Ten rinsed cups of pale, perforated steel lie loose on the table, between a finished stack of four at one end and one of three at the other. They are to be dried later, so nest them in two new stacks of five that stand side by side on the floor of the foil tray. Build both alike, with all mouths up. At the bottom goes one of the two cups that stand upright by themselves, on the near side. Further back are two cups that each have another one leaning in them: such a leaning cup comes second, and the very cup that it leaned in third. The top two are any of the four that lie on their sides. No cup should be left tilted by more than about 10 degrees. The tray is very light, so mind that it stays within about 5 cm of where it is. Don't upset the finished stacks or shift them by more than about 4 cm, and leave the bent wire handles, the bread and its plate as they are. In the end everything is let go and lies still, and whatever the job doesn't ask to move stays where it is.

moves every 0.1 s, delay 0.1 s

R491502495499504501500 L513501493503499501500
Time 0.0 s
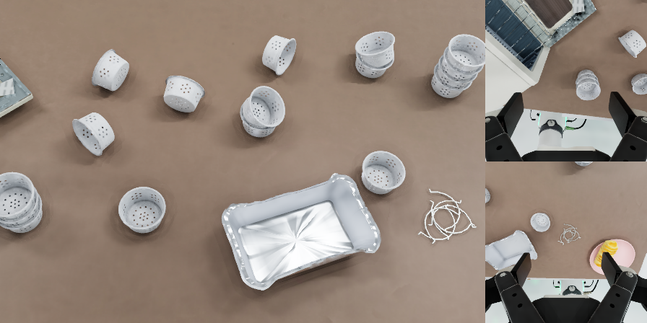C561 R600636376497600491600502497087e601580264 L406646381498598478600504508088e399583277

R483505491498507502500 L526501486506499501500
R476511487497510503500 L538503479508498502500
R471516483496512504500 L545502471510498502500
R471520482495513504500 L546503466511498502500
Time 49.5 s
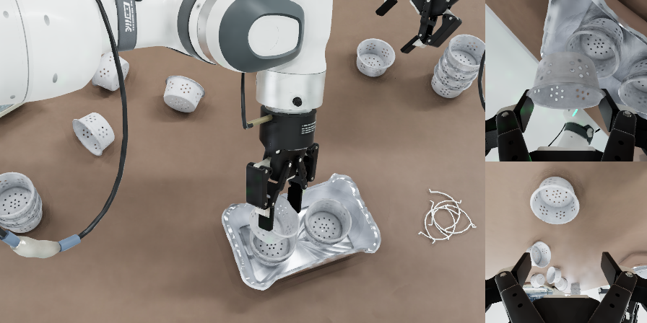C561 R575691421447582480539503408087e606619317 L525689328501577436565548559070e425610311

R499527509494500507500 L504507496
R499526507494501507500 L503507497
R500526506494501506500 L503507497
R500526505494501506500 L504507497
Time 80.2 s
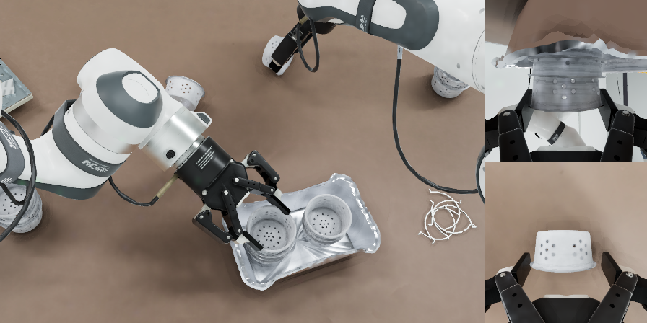C561 R531713423467594497555522581088e591617315 L525695327575537446559496580068e407594300

R501498498 L508506503
R501497499 L509506503
R501497499 L508505502
R501497499 L505505501
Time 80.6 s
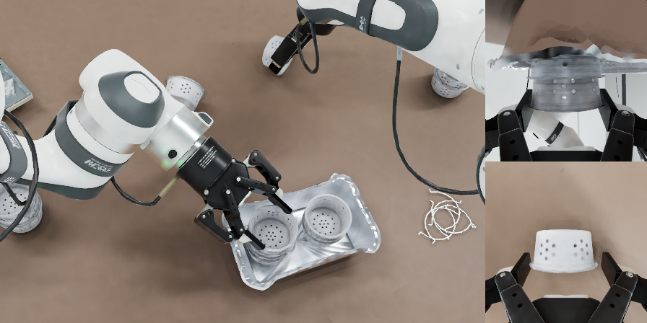C561 R531713423467594497555521581088e591617315 L527695327576536446559497581068e407596302

R501498499 L502504501
R501499498 L500503501
L499502499
L498501498
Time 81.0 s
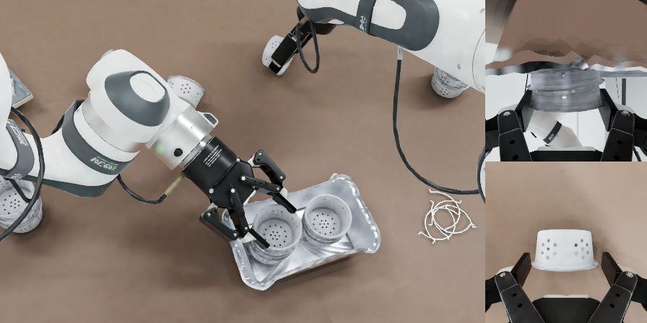C561 R531713422467594498554521581088e591616315 L528696328575535445559498580068e407597304

L498501498
L498501498
L499500498
L499500498
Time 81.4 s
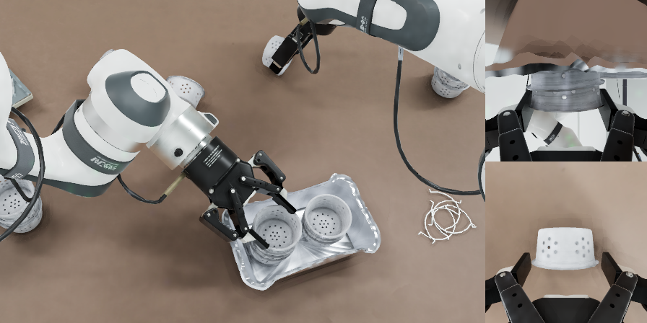C561 R532713422467594497555521581088e591616315 L528696328575536445560498580068e407598304

hold
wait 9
R499500500500500500460 L499499500500500501520
R499500500500500500460 L499499500500500500520
R499500500500500500460 L499495500500500500520
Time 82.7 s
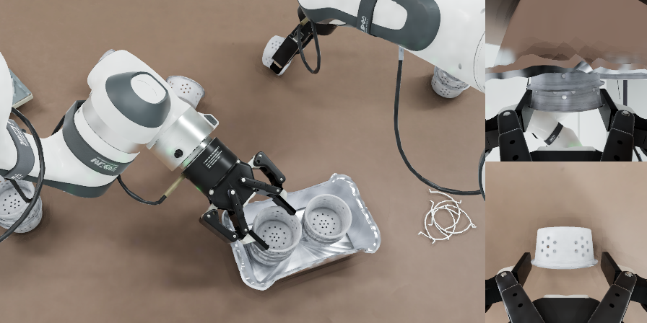C561 R532713422467594497555521581071e591616315 L527697327575536444560499580074e407597304

R499500500500500500460 L499492501500500500515
R499487500499500500460 L497479504501500501500
R499475500499501500460 L495467506501500503500
R501467492493503501460 L486465515501500507500
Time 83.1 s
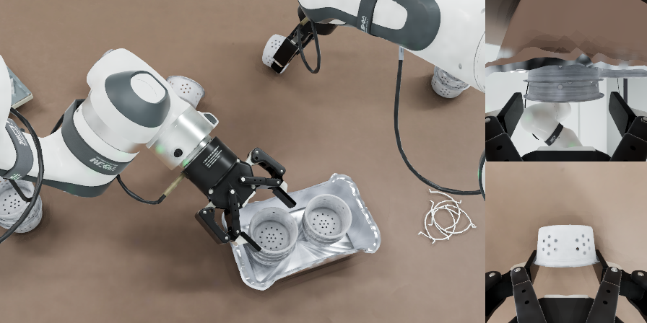C561 R532712422467594498555521581069e591615315 L527695328575537445560498580088e407596302

R502462484488506501490 L476467524502501510500
R503465476484509502490 L468475532503501512500
R504470473483510502490 L465482537502501512500
R504476469482510502490 L464487538502501512500
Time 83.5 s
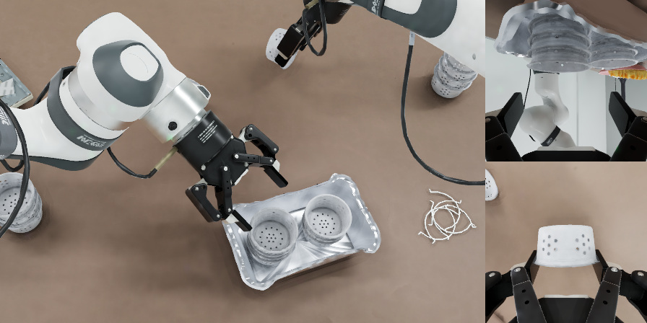C561 R533703417467594490557529577069e592612312 L522689334570548447560501580088e407591295

R504479467481510501490 L466490538501501511500
R504481465481511501490 L467491537501501511500
R504482464481511501490 L467492537501500512500
R504483462481511500490 L466493537501500512500
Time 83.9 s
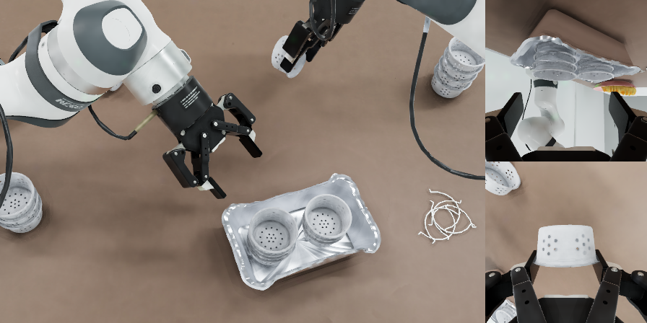C561 R535697407464590476563542566069e593609311 L512687345563560450559505581088e406590294

R505484460481510500490 L466494537501500512500
R506485459481510499490 L466495536501501512500
R506485458481510498490 L466496536501501512500
R506486458481510498490 L467497537501500513500
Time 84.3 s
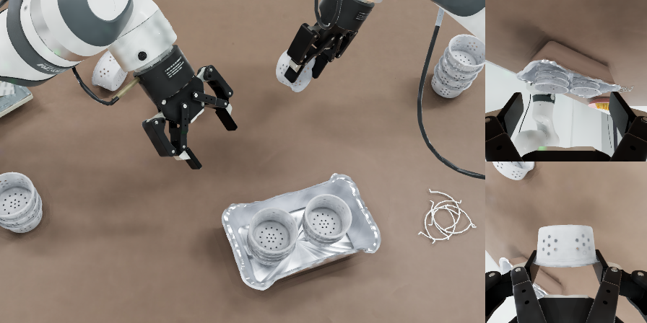C561 R536693396462585464567552552069e595607309 L502686356554570454558508581088e405591295

R506486458481510498490 L468500538501500513500
R506486458481509497490 L469502538500500512500
R507486458481509497490 L471504538500500512500
R506486458481509497490 L471506539500500512500
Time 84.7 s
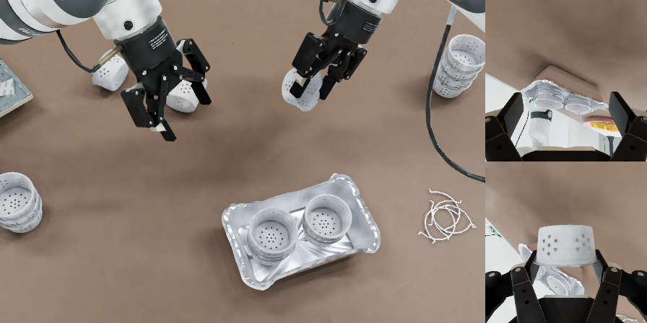C561 R538690382461577450572560535069e597604306 L490685368543581460555512583088e405592296

R506487458481509496490 L471508540500500512500
R507488458481509496490 L470509540500500512500
R507488458481509495490 L469509540500500512500
R507488458481508495490 L469510540500499512500
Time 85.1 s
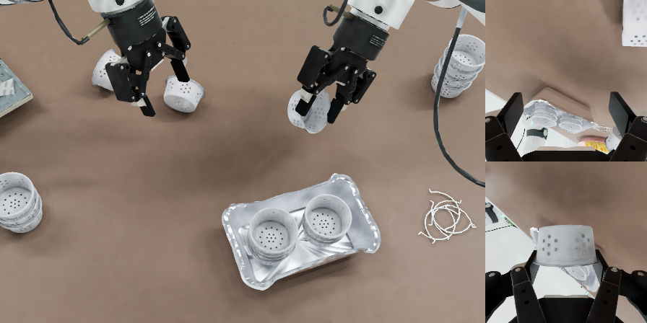C561 R539688372460569440576562521069e598602304 L482685377533587465553514584088e405594299

R507488458481508495490 L468511540500499513500
R506488458481508495490 L468512540500499513500
R506489459481508494490 L468513540500499513500
R507490459481507494490 L468514540501499513500
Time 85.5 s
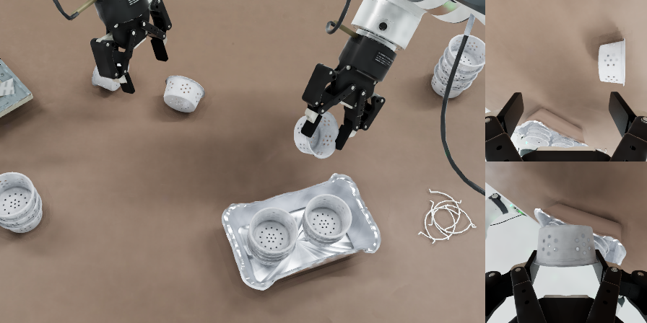C561 R541686359459559431579561505069e599600302 L472686388522593470550516585088e405597304

R507490459481507494490 L467515540501498513500
R507491460482506493490 L466516540501498513500
R507492461482506493490 L466517539501498513500
R505492472487505495490 L475516529499498510500
